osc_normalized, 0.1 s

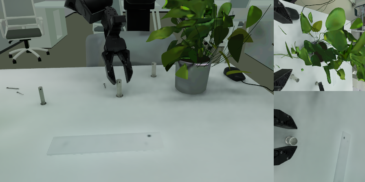R 624 -137 58, 59 16 -79, 26 -97 1, 46. L 372 212 213, 80 -15 -58, -16 -99 2, 108. Camera 1388 -133 383, -90 7 -43, 8 100 0

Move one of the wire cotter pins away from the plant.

[-0.072, -0.025, 0.098, 0.000, 0.000, 0.000, 0.14, 0.000, 0.000, 0.000, 0.000, 0.000, 0.000, -1.00]
